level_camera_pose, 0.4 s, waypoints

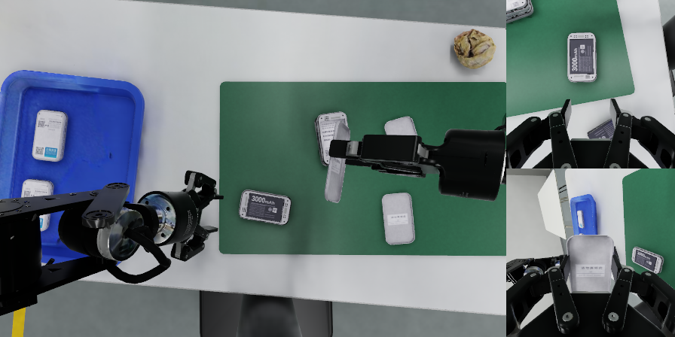R 114 438 25, -86 50 12, 49 86 -14, 59. L -76 603 -73, 37 93 -6, -19 1 -98, 56. Camera 695, -1 100 1, 100 1 0
R528609256414550512549586486059 L481651232537593494481501402056

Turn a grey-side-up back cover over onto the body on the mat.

R515584253404527501527596500053 L481651232536593494482500402056
